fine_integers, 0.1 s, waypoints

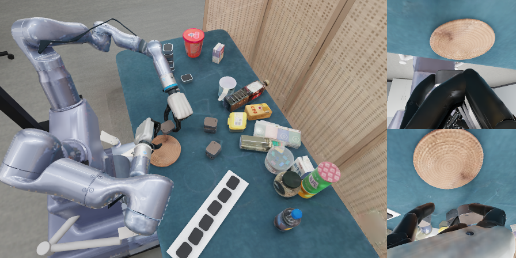R 262 -32 123, 47 12 -87, -10 99 8, 52, tips 8 91 124, -2 133 145, -13 80 91, -31 83 85, -46 81 73. L 326 17 109, -64 -20 -74, 30 -95 0, 46, tips 13 92 121, 31 131 139, 33 73 86, 42 80 64, 58 79 56. Camera 252 -503 907, 17 50 -85, 95 -32 0
26194,-3193,12290,-994,26359,1413,5153,798,9074,12416,-237,13299,14466,-1327,8016,9135,-3092,8320,8494,-4557,8146,7334,32624,1741,10869,27950,4338,-10893,4582,1291,9230,12066,3061,13112,13853,3258,7258,8612,4216,8012,6431,5751,7941,5641

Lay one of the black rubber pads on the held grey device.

27542,-7014,11809,2218,26641,2317,6023,807,9149,12321,-238,13277,14463,-1327,8016,9135,-3092,8320,8494,-4557,8146,7334,33635,1408,10997,27634,5001,-10823,2650,1294,9224,12076,3062,13111,13854,3258,7258,8612,4216,8012,6430,5752,7941,5642
